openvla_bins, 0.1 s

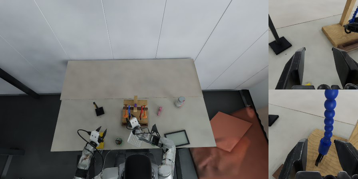R -36 199 1051, -45 -64 62, 88 -42 21, 37. L -206 264 952, 36 -62 70, 92 35 -17, 37. Camera 1104, 1 -44 -90

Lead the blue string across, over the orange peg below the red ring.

128 128 128 128 128 128 107 128 128 128 128 128 128 117
